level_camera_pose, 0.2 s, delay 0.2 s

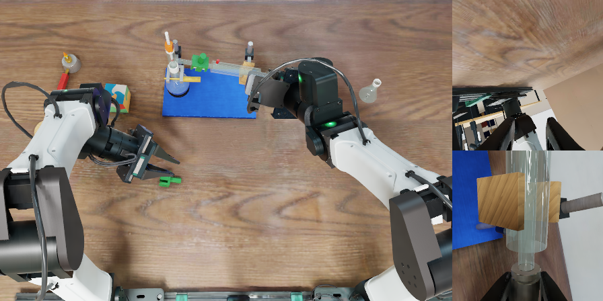R 104 755 422, -38 54 75, 21 -74 64, 21. L -102 772 230, 79 60 -15, 44 -36 82, 24. Camera 906, 1 95 32, 100 -1 0
R526689356462554575521426564021 L475693308579560485544464582024

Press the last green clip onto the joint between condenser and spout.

R526689356463554575521426564076
